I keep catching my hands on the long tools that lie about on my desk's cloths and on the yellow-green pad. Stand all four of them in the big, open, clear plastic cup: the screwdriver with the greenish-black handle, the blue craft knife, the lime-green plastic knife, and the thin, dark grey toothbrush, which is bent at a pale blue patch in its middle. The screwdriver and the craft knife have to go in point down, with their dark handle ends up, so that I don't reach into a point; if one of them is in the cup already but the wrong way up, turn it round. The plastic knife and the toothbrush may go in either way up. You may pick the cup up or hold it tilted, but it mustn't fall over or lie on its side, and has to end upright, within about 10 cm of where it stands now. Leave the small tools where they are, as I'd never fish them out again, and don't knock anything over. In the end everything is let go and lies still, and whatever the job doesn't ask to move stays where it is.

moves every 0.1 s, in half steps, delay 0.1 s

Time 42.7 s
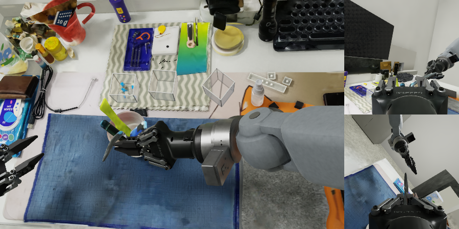C565 R440672309404528509484425564007e568587271 L403665311587493549548483414047e320624198

R504536501
R504516501500498500522
R502508500500498500522e481486520
R501506496500500500518e483482519
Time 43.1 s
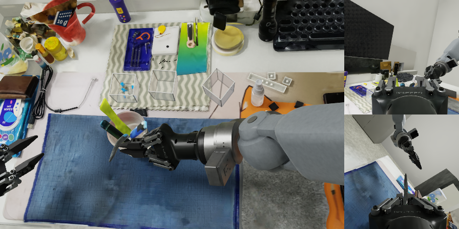C565 R441678310404528509484425564016e563588276 L403665311587493549548483414047e320624198

R501504496500498498505
R504504497
hold
hold
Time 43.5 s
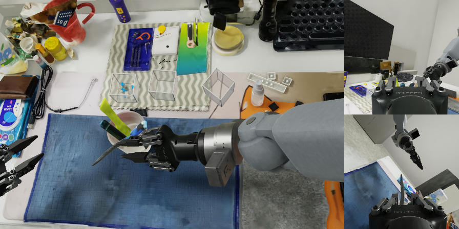C565 R441678310404528508483425564027e562585278 L403665311587493549548483414047e320624198

hold
R508492490
R515482483
R530464464
R540454452e537448459
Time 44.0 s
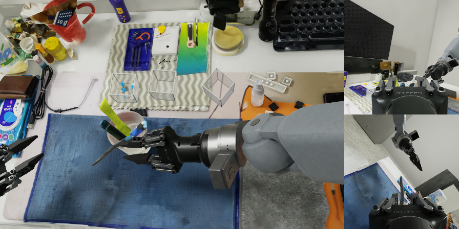C565 R443675307404528508483425564027e564583275 L403665311587493549548483414047e320624198

R546448447e542444450
R543446446
R533458458
R521468470
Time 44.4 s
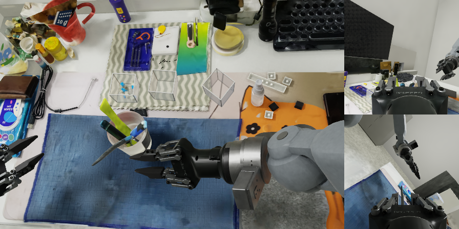C565 R452666298405529508483425564027e572574266 L403665311587493549548483414047e320624198

R511484484
R503494493
R499500496
hold
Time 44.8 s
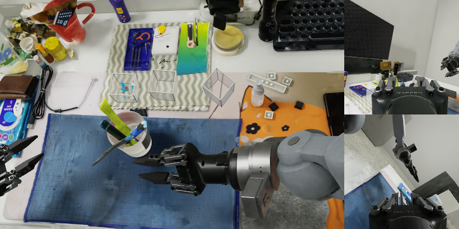C565 R454663295404528508483425564027e575572261 L403665311587493549548483414047e320624198

hold
hold
hold
hold
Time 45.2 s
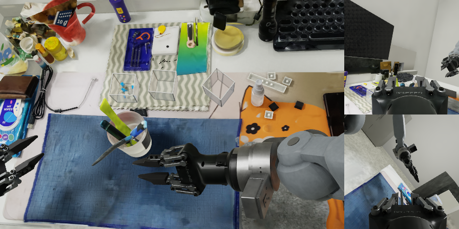C565 R454663295404528508483425564027e575572261 L403665311587493549548483414047e320624198

hold
hold
hold
hold
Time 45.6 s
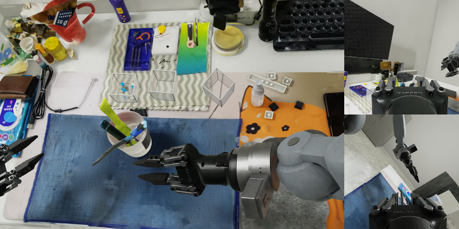C565 R454663295404528508483425564027e575572261 L403665311587493549548483414047e320624198

hold
hold
hold
hold
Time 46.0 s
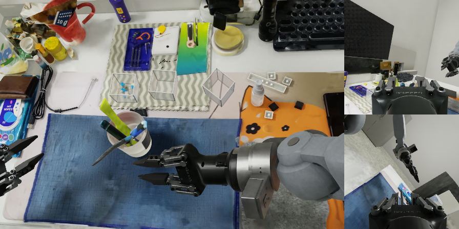C565 R454663295404528508483425564027e575572261 L403665311587493549548483414047e320624198

done
